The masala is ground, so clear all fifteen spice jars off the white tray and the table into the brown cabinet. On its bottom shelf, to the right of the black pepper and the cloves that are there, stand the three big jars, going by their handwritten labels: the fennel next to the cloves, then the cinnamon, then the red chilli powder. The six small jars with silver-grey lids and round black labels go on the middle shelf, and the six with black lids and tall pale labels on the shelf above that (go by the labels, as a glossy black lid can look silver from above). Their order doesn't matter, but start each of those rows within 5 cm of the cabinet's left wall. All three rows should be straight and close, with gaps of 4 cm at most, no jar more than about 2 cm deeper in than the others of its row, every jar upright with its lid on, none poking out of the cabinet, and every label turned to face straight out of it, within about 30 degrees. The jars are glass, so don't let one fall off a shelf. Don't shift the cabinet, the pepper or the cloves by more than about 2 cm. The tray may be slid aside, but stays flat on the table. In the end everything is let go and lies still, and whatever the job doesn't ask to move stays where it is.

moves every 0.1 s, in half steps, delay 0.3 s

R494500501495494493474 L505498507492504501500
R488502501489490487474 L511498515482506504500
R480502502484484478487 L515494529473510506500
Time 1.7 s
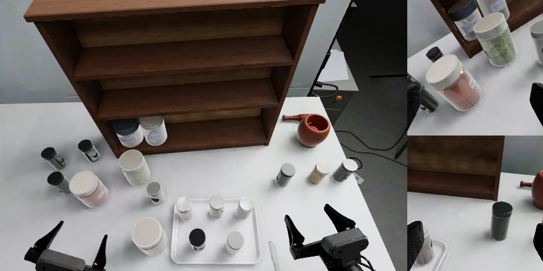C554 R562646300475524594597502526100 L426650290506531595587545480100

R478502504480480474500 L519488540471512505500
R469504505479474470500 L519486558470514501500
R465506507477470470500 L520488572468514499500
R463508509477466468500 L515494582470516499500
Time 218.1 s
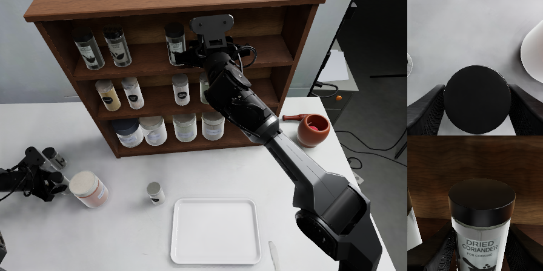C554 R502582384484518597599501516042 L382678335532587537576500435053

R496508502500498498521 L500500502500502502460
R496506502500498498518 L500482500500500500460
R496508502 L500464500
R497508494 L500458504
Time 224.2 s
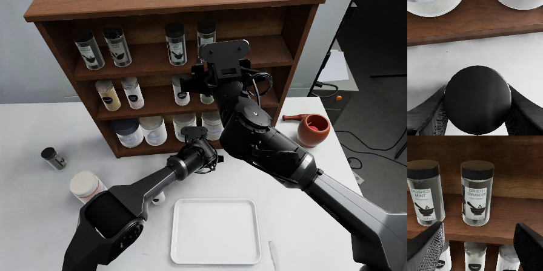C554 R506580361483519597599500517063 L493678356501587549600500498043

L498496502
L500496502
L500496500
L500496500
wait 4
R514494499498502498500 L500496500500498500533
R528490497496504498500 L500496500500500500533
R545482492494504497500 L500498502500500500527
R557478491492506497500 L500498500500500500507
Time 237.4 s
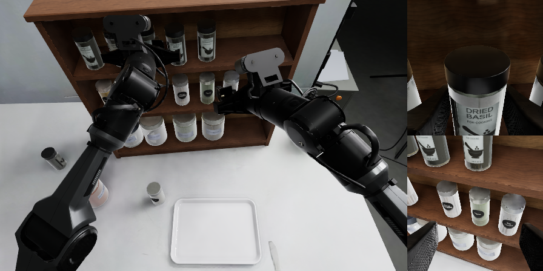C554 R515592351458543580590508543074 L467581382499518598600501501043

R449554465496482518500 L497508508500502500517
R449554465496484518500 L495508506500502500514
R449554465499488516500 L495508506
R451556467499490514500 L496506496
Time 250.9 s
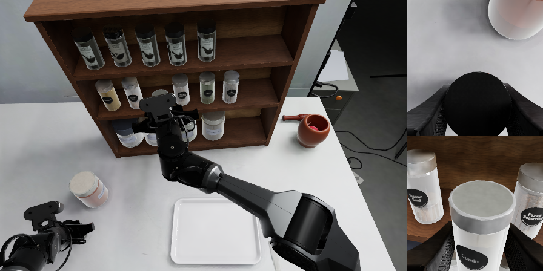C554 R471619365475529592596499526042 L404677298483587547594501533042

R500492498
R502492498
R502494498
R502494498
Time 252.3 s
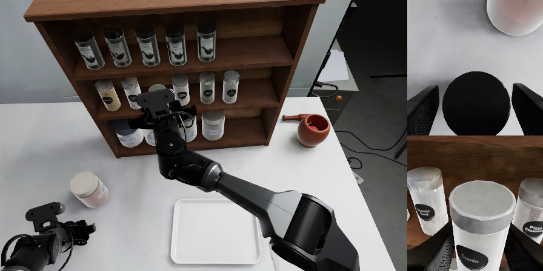C554 R470615365474527593596502527042 L405678297483587546594501533066

R488522543 L509452471
R488522541 L513438467
R489522537 L515430463
R489522533 L516428461
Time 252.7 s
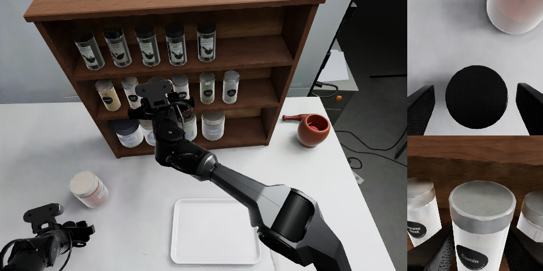C554 R468615373475527593597501525042 L405675296483587546594501533074

R490524527 L515440463
R492526523 L515448467
R494530520 L512468479
R494532518 L507482491
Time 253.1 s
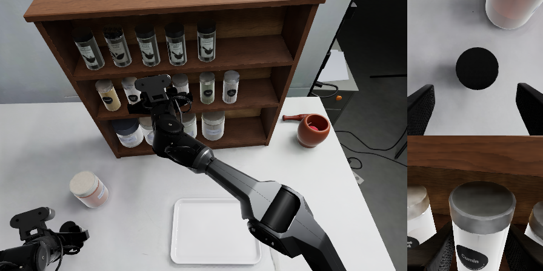C554 R467616378475527593597501525042 L407664290482587546594502533074

R495528514 L504490498
R493522511 L502492502
R493516509500498500514 L502490504
R493514507500498500513 L502490504
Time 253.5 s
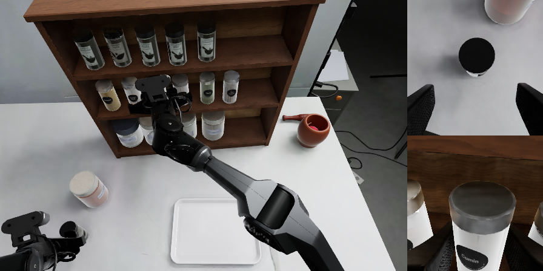C554 R467619380476528593597500525042 L408660286482587546594502533074

R495512508502498500511 L502494502
R495516508
R496518502
R501520494
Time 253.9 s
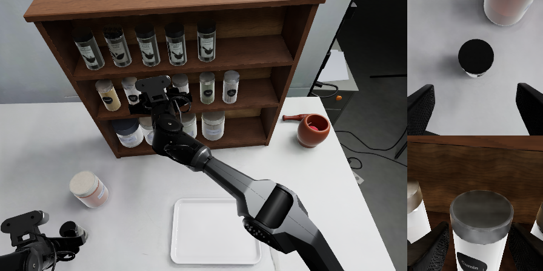C554 R467619380476528593597500525053 L409659286482587547594501533074

R503516484
R506506476
R507490466
R506482458
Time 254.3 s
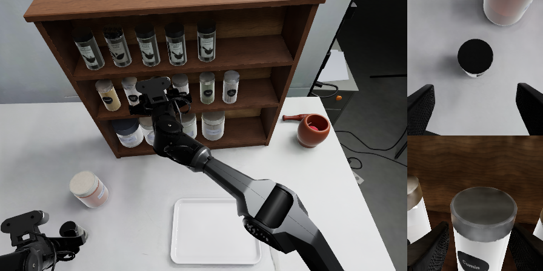C554 R467621380476528593597500525053 L409659286483587546594501533074

R504482452
R504484450
R509486449
R513488447
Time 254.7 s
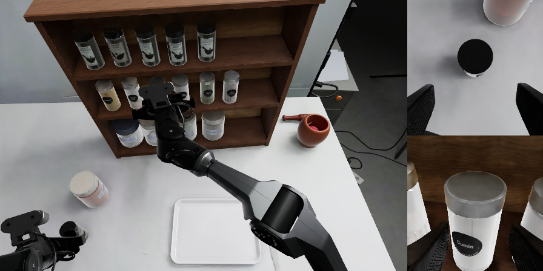C554 R469622377476528593597500525053 L409659286483587547594501533074

R512490455498500502500
R507492466
R500500472496496498500
R492510473496492496500
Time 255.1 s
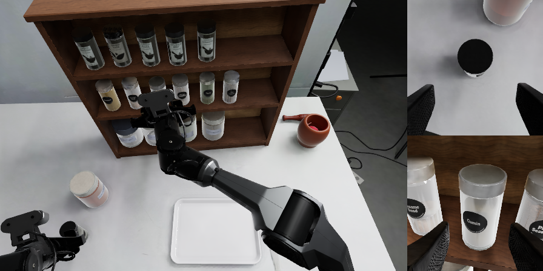C554 R469620369474528593596500527053 L409659286483587547594501533074

R479524468493484493500
R463536463489476493500
R450544455485466493540
R442550451484462495540
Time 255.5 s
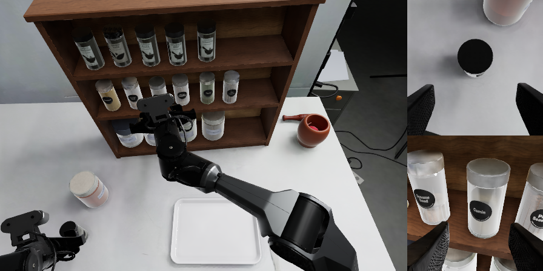C554 R469621365472529591596500529053 L409659286483587547594501533074

R440550448486458495531
R442550449486458497512
R443550447488458497500
R442550449490458499500
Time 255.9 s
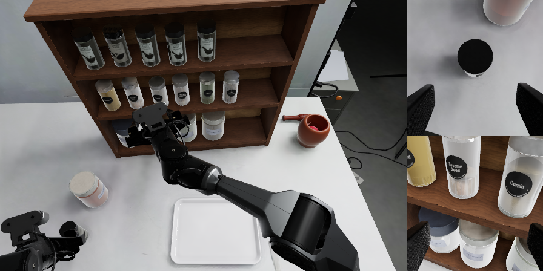C554 R461628359458537583589500545092 L409659286483587547594501533074

R446554451492460501500
R448562455492462501500
R450570457494464501500
R452572458496464502500
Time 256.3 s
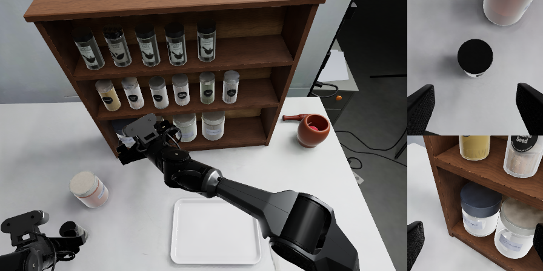C554 R452635351440542568576502565099 L409659286483587547594501533074

R454572456498466504500
R456570456499468506500
R456570454503470508500
R456568456505472510500
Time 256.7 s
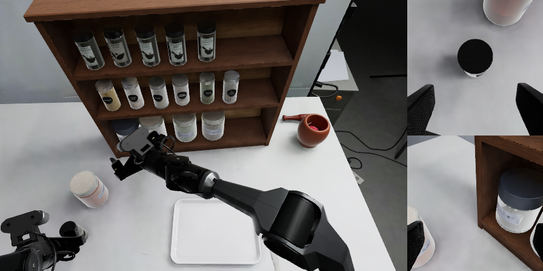C554 R443645344427542553561506579099 L409659286483587547594501533074

R458566454507474511500
R454562448507474513500
R457556446511476515500
R460550448511478517500
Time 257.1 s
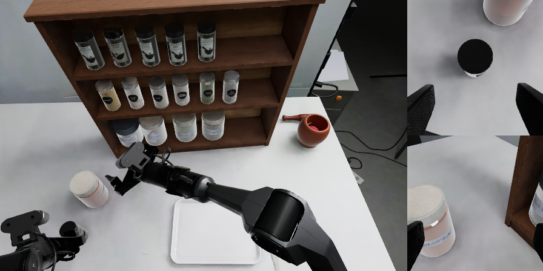C554 R436656338417538541546506588099 L409659286483587547594501533074

R468540457509482515500
R475532464507488513500
R479524470507490511500
R482520474507492511500
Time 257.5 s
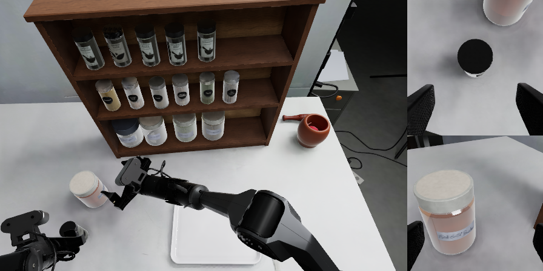C554 R430665331410530531534504594099 L409659286483587547594501533074

R484516478505494510500
R486512481503496508500
R489506485501496506500
R487502489501498506500
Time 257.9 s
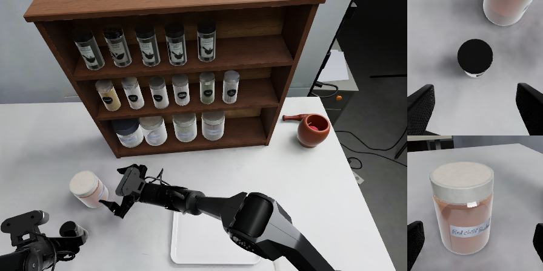C554 R427669327407524527528501596099 L409659286483587547594501533074

R485502491503498508500
R481504490503498508500
R483504488503498506500
R489500491
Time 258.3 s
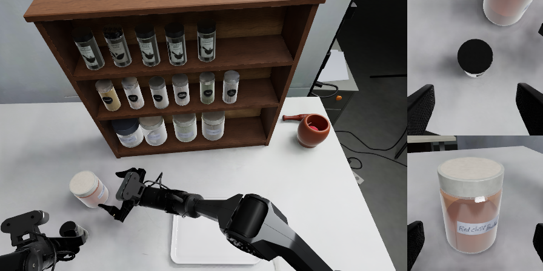C554 R426672326406521526526501596099 L409659286483587547594501533074

R493496493
R494492495
R494494495
R494494495
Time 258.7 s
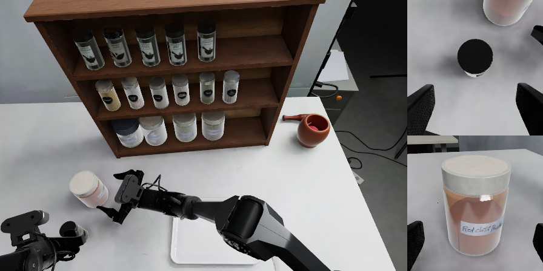C554 R424673325405520525525500597099 L409659286483587547594501533074

R496496498
R496498498
hold
hold
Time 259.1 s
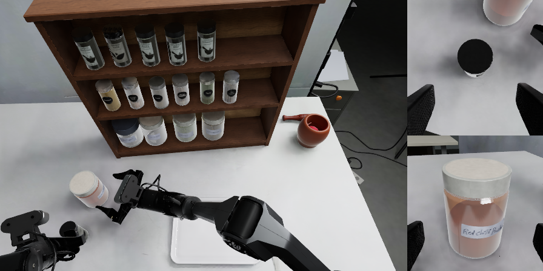C554 R424672325405518525526500597099 L409659286483587547594501533074

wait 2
R482508504500494500500
R465516509500490500500
R451522512498486498500
R446532515498486496500
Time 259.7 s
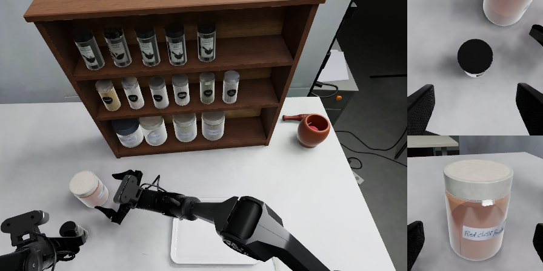C554 R423672325405517525525500597099 L409659286483587547594501533074

R452530520499492494500
R460526521499498494500
R468520519499502494500
R473514516
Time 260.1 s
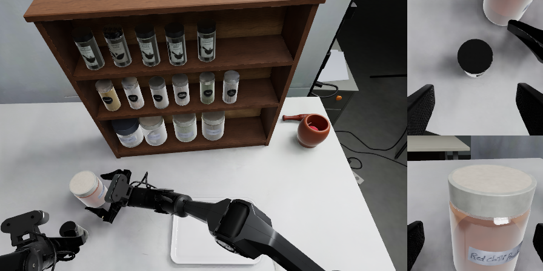C554 R413674325403515517517500599099 L409659286483587547594501533074

R479512510
R485510509
R489510507498502496496
R491510507
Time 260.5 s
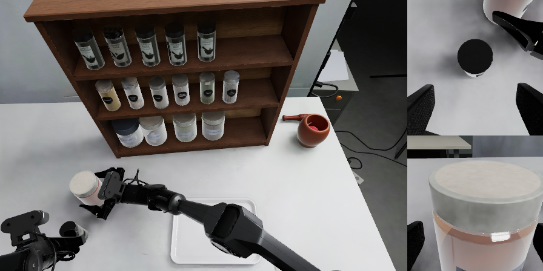C554 R408676328403516516516499599099 L409659286483587547594501533074

R495508508498502496492
R499508508500504496494
R501506506500504496492
R501506506500504496494
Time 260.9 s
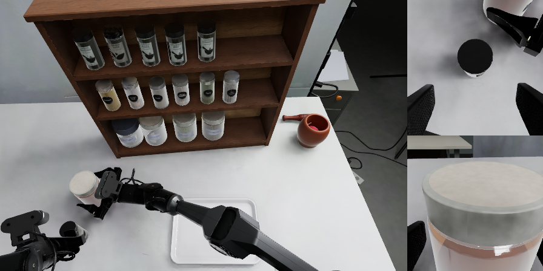C554 R405677328402516515515500599094 L409659286483587547594501533074

R501504508500504496460
R501502508500504498460
R501502506500504498460
R502502504500502498460
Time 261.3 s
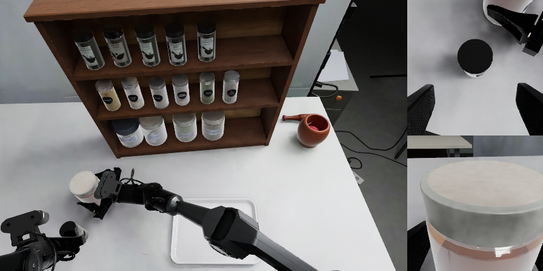C554 R405677328403516515516500599082 L409659286483587547594501533074

R504486504500502498460
R504468504
R504464504
R504458504
